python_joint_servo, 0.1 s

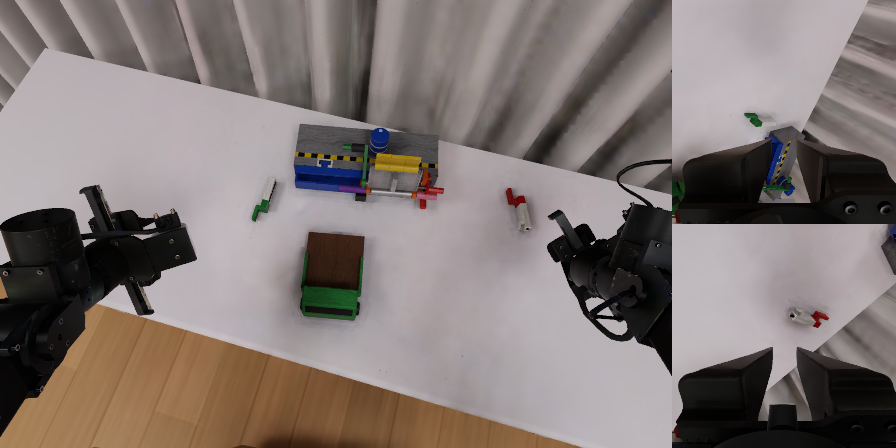R joints -8 103 63 -19 -5 40, 428 -283 134, 51 4 -86, 61 68 40, 19. L joints 12 67 33 -10 11 79, 327 296 195, 73 -4 -69, 65 36 67, 20. Camera 149 6 763, 38 7 -92, 20 -98 0
right.servo_j([-0.136, 1.804, 1.094, -0.334, -0.089, 0.707])
right.gripper.move(0.019)
left.servo_j([0.214, 1.165, 0.580, -0.174, 0.196, 1.372])
left.gripper.move(0.020)

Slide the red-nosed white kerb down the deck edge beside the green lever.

right.servo_j([-0.127, 1.908, 1.196, -0.379, -0.083, 1.077])
right.gripper.move(0.020)
left.servo_j([0.253, 1.062, 0.563, -0.274, 0.125, 1.381])
left.gripper.move(0.021)
